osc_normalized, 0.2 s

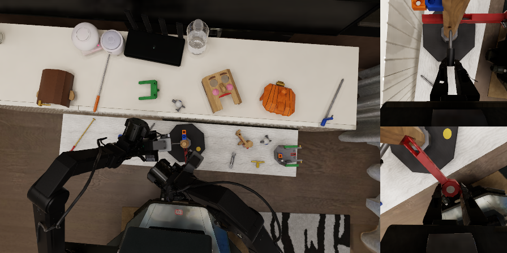R 266 -27 -1, 22 -12 -97, -53 -85 -1, 27. L 352 62 -6, 10 -58 -81, -99 -16 -1, 14. Camera 384 -34 870, 5 1 -100, 8 -100 -1

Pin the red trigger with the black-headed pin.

[0.000, 0.000, 0.000, 0.000, 0.000, 0.000, 1.00, -0.004, -0.025, -0.001, 0.000, 0.000, 0.000, 1.00]
